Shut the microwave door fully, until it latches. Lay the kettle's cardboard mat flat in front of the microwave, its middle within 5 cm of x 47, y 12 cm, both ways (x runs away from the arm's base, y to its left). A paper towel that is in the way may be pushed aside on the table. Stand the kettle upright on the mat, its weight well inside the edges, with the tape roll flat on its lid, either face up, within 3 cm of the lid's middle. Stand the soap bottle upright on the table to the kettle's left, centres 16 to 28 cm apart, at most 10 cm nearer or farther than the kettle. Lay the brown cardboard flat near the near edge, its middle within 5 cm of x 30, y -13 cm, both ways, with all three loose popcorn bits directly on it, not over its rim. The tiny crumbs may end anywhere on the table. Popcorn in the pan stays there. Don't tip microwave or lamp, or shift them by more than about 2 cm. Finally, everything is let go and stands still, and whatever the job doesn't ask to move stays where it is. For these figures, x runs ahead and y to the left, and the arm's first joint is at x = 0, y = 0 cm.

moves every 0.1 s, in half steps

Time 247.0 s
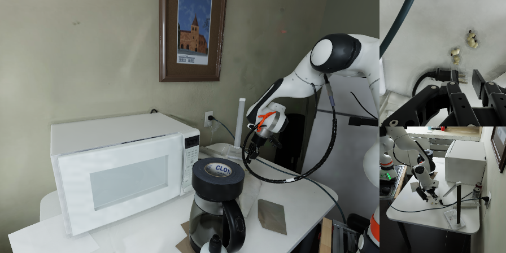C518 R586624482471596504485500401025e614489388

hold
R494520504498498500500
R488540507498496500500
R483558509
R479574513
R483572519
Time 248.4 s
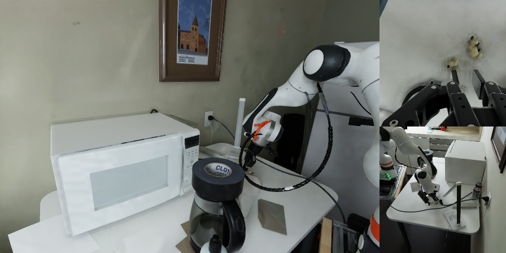C518 R583635481471596503486499401025e613495393

R493518522
R493518522502498500475
R493518522502498500475
R495516520502498500478
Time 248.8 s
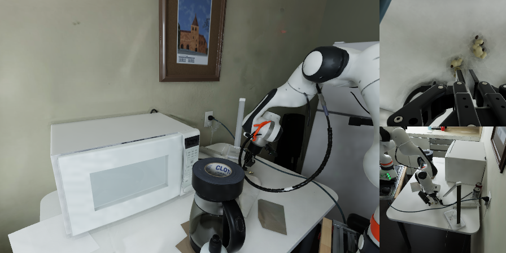C518 R582636483471596503487499401007e613496393

R495514514500500500488
R497508508
R500506502
R502506498
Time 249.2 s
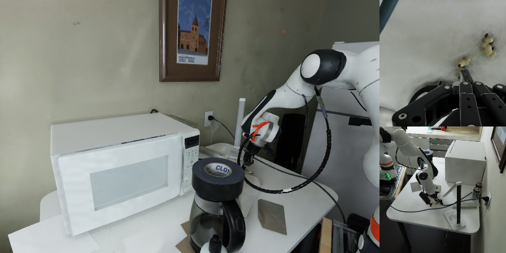C518 R582637485471596504487500401000e612498394

R502506496
R502506494
R502506494
R502506494
R502506494
R502492494
R502480494
R508460495
R514440493
R523418489
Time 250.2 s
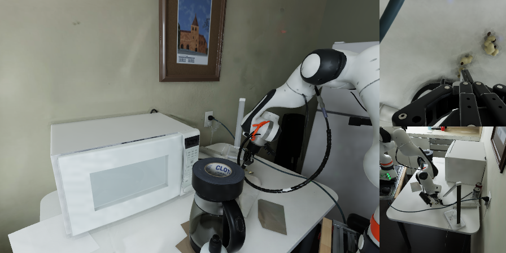C518 R582635486471596504487501401000e612497394

R527402484
R523416479
R518436475
R514460469
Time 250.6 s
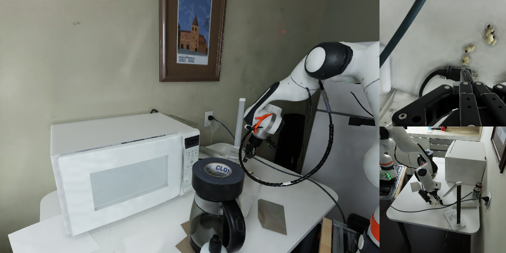C518 R583626488470595505487501401000e613493391

R512476465
R512482465494500498500
R512480467
R512478473
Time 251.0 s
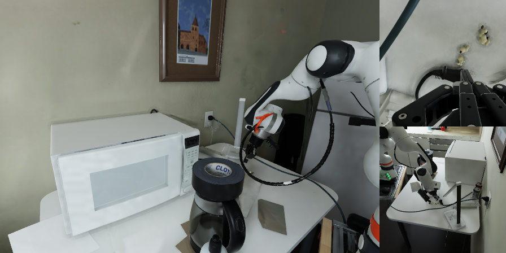C518 R584626486470595504487500401000e613492390

R511480481
R507486488
R504494494
hold
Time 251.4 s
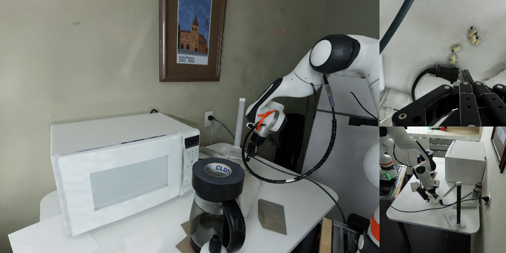C518 R585623483471596503487499401000e614489388

R500506502
R500508506
R499506508
R499506508
R497506508
R495506508
R495506508
R495504508
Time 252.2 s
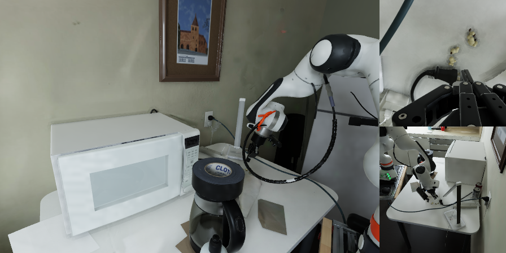C518 R586623483471596502487499401000e614489388

R495504508
R495502508
R497502508
R500500506
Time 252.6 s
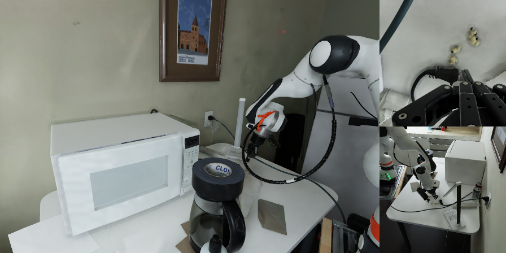C518 R585624483471596503487499401000e614489388

R502500504
hold
hold
hold
hold
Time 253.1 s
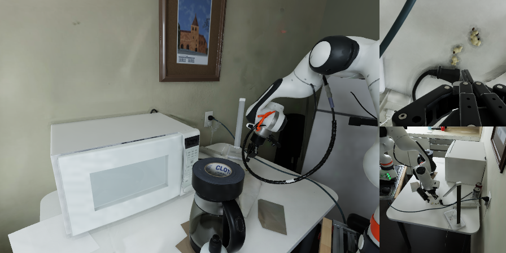C518 R585624484471596503487499401000e614490388

R500502498500508496514
R504506498499518492500
R506512498495530486508
R508518497493540482500
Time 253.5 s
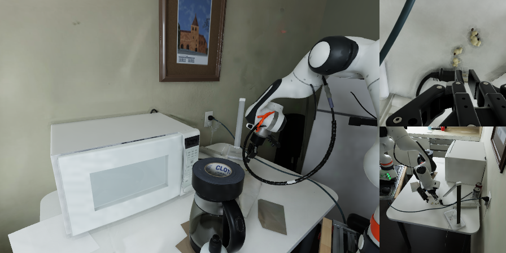C518 R586624484473596503479497402013e613490388

R508522495493546478504
R510522495494548476507
R512522495494550476511
R514520495494550476505
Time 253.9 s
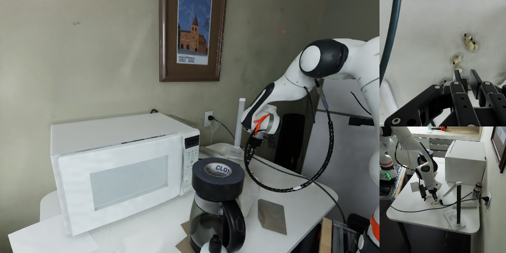C518 R586628483484599503457496410021e606491388

R516522497494546476511
R516524501495542478506
R512528505497530484505
R510530507499518490500
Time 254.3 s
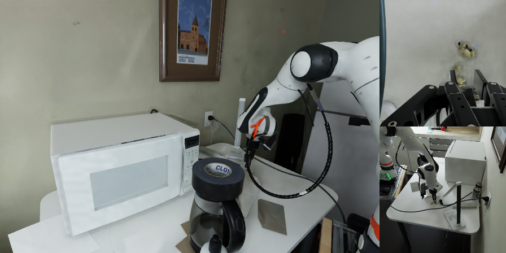C518 R587632482493600502441498419029e600493389

R507528508500510494500
R509524509502506494500
R507516510502504496500
R505514508
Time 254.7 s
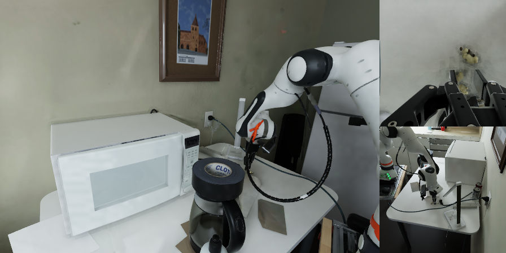C518 R587636482495600501439498421029e599496390

R505512508
R503514508
R503514508
R503510508
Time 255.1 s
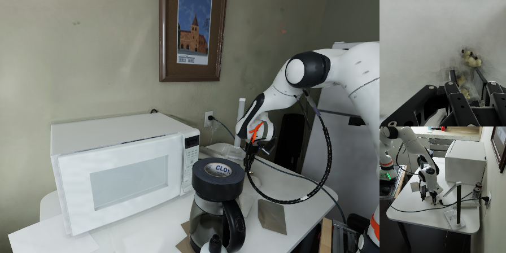C518 R588638482495600501439498421029e598497391

R501506508
R501500508
R502500506
R502500506
R502500506
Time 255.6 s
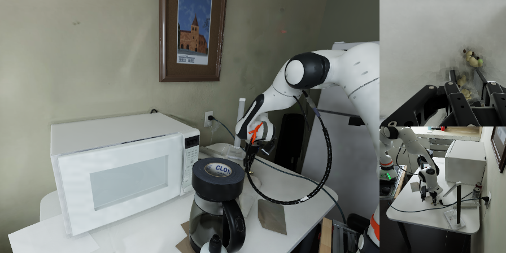C518 R588639483495600502439499421029e598498391

R502500504
hold
hold
hold
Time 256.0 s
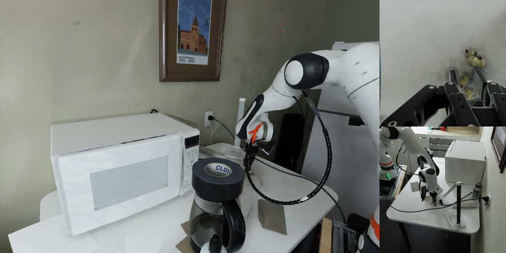C518 R588639484496600502438499421029e598498391

hold
hold
hold
hold
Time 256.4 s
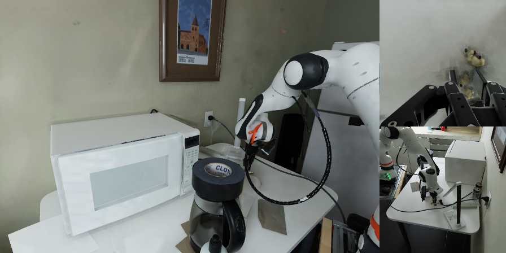C518 R588639483496600503438500421029e597498391

hold
R500502500
R498504502
R498504502500500500471
R498504502500500500471
R498506502500500500474
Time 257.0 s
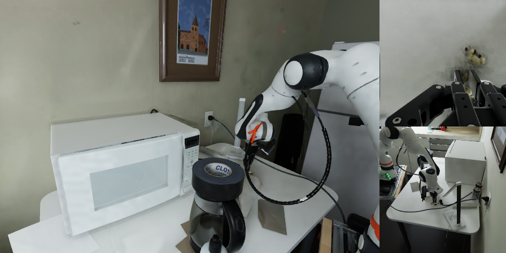C518 R588638484496600503438500421012e597498391

R500506500500500500484
R500506500500500500493
R500506500500500500493
R500506500500500500493
R500506500
R500506500
R500506500
R500506500
R500506500
R500506500
R500506500
R500506500
R500506500
R500506500
R500506500
R500506500
R506500496
R512496493
R515474491
R517454487
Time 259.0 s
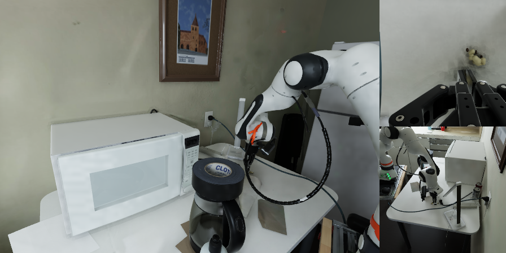C518 R588638484496600503438500422008e597498391

R517426485
R511400479
R508408474
R504426466
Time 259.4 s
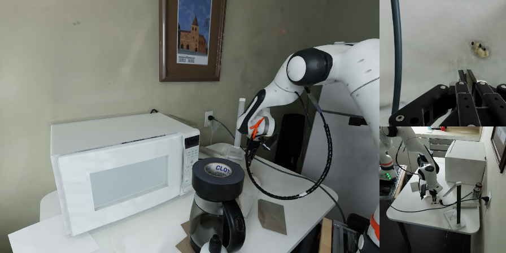C518 R589631486496600505437501422008e598495389

R504452462494498500493
R506470462494498498493
R508476464494498498493
R508476468494498498493
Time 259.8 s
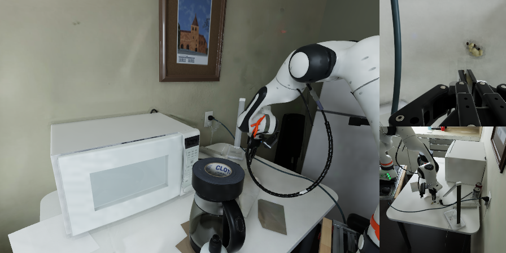C518 R590629484496600504437501422008e599492387

R506474474
R503476482
R501484490
R500494496
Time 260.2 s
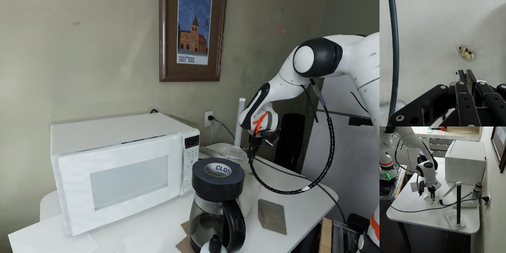C518 R590625481496600503438500422008e600489385

hold
R500508504
R500508506
R499506508
R499506508
R499506508
R499506508
R499506508
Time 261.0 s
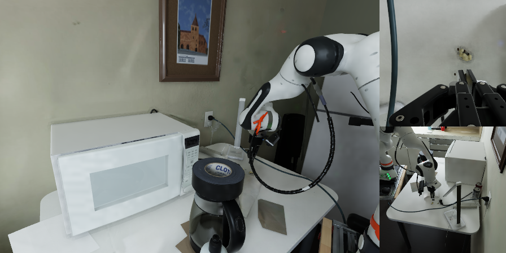C518 R590625481496600502438499422008e600489385

R499506508
R497504508
R497502510
R497500508
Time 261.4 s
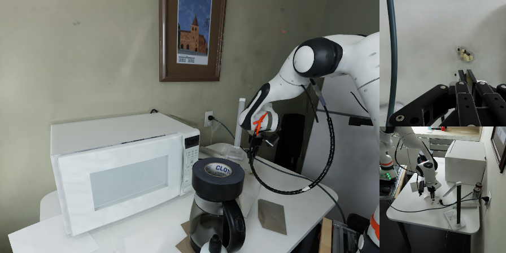C518 R590626481496600502438499422008e599489385

R500500506
hold
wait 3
R500498470498496500493
R498498440496492498493
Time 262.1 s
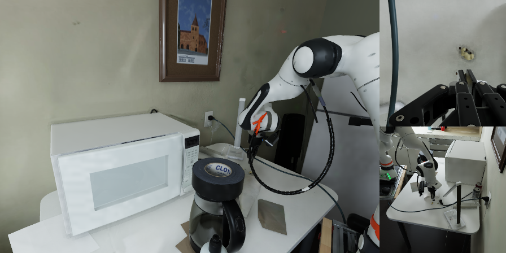C518 R590626481496600502438499422008e599489385

R498498434496490498493
R498492412494488498493
R501482396494486500493
R502476382494484500493
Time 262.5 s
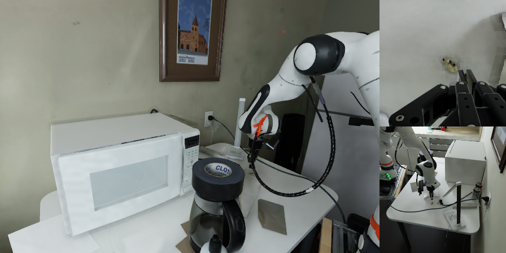C518 R589628472498600499441498419008e599487383

R504474400496486500493
R503472396496486500493
R503474390494484500493
R504476380494482500493
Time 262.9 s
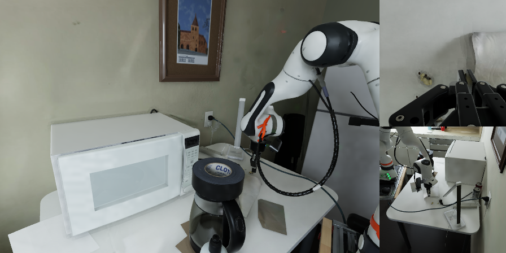C518 R589627461500600496445496417008e599482377

R504478400496484500493
R505476398496484502493
R505476394494484502493
R503476384494482500493
